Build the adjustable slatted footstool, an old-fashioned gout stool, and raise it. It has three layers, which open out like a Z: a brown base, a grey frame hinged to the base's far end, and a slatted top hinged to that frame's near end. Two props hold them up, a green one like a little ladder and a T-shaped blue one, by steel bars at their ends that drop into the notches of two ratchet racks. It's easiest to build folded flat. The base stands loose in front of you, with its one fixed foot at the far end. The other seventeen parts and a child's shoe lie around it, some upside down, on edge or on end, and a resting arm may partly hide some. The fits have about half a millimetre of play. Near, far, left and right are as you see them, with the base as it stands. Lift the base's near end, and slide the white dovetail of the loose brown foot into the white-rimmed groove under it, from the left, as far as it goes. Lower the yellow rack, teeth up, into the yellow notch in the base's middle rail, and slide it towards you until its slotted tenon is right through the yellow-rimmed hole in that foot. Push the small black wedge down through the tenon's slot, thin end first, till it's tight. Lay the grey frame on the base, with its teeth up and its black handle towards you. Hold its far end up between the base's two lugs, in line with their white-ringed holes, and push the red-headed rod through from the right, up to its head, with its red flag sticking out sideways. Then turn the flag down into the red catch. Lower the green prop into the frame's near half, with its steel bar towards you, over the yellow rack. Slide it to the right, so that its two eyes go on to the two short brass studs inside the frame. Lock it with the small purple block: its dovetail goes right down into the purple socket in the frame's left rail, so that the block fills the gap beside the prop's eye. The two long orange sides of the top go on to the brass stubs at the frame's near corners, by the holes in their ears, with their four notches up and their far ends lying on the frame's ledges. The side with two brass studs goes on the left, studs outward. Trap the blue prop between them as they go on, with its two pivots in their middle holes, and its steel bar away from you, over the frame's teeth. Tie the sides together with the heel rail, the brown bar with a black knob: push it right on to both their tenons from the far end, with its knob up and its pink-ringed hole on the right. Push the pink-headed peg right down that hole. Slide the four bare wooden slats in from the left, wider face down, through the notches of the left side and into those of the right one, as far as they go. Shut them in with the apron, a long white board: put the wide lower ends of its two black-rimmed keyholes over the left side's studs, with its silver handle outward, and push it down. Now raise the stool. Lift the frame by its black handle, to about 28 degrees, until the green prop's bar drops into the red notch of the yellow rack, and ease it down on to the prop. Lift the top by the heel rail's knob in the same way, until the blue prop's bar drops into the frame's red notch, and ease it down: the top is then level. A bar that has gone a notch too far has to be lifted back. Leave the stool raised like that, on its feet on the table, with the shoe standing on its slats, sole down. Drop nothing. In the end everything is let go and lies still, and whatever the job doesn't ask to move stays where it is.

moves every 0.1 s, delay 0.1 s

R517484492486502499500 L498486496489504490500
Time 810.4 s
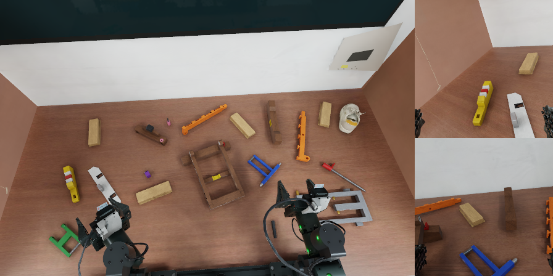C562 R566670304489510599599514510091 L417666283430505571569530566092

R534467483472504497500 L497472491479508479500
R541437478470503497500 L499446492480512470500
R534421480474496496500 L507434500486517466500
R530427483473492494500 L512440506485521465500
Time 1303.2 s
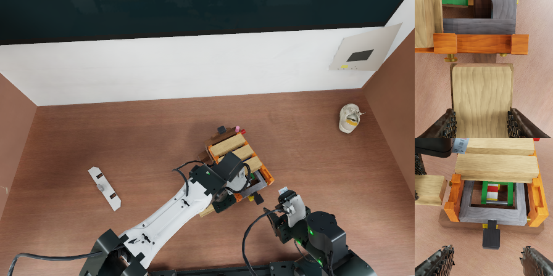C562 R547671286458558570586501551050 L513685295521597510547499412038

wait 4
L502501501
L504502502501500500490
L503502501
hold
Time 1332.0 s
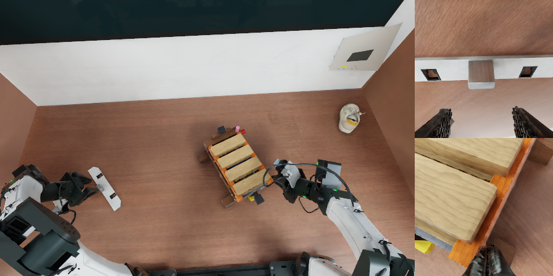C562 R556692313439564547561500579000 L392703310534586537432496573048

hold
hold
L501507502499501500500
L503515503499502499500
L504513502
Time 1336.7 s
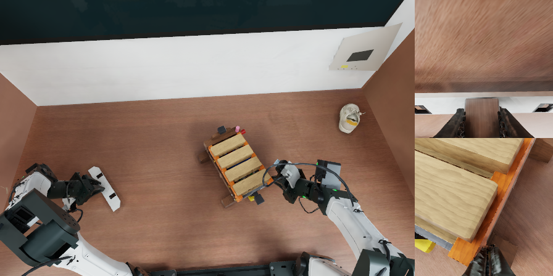C562 R556693312439565546561501579000 L399707311540586532440498580024

L550464501526542520490
L553472499527545519490
L555475497527547519490
L555476498529548519490
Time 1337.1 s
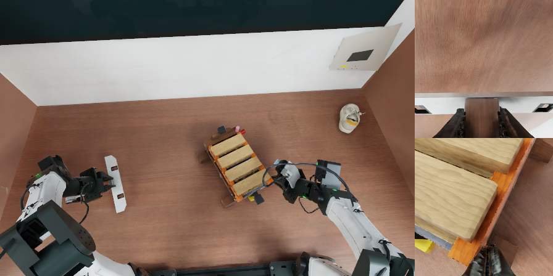C562 R556693312439565546561501579000 L415698312538586536480470593024

L555476499530548518490
L555477498530548518490
L556479498530547518490
L557480497531547517490
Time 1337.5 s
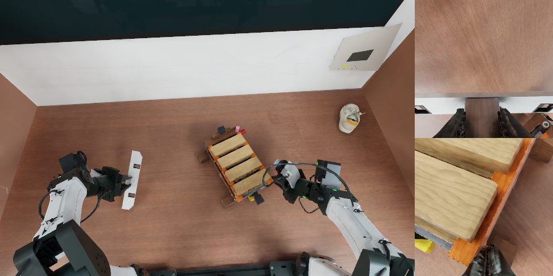C562 R556693312439565546561501579000 L433692313540583540531447579024

L556481496532547517490
L556482496532546516490
L556483495533546516490
L557484495533545515490
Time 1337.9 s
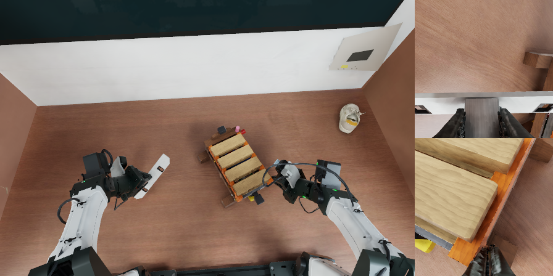C562 R556693312439565546561501579000 L451687313546577544569438537024

L556485493533545515490
L556486493534544514490
L556487493535544514490
L556489492536543513490
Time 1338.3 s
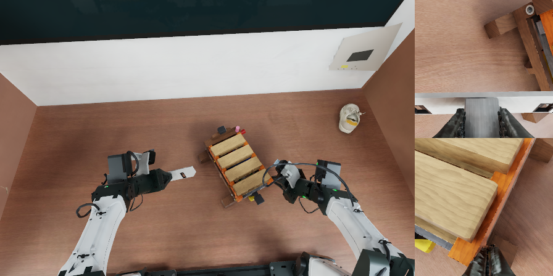C562 R556693312439565546561501579000 L470683314555570545583447483024

L556490491536543513490
L555492490537542512490
L555493490538541511490
L552499490536538510490
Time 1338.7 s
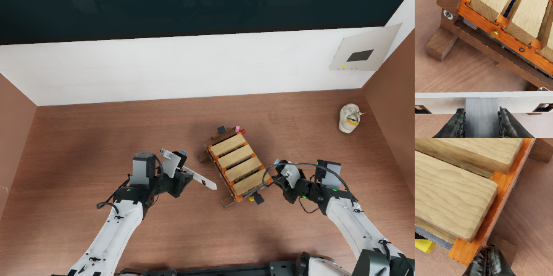C562 R556693312439565546561501579000 L489680314566561544570473433024

L549507490532535509490
L538517494521524507490
L528520498511514504490
L520516501505507502490
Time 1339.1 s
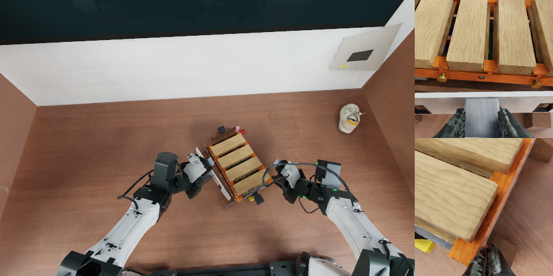C562 R556693312439565546561501579000 L503683314574555539549497413024

L516511503503503502490
L510504502503501501490
L505498503504501501490
L501494504504500500490
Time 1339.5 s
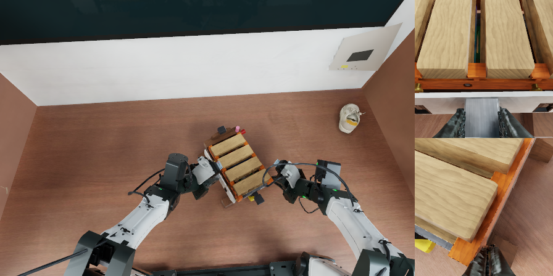C562 R556693312439565546561501579000 L507687314574557537546498411024

L501494504503500499490
L501494503503500499490
L502494503503500499490
L501494503503500499490
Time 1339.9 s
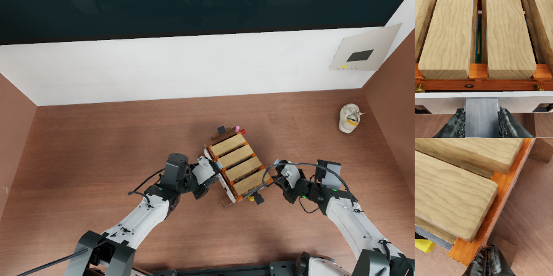C562 R556693312439565546561501579000 L507687314574556538547498411024

L501495502
L501497501
L501497500
L500498500
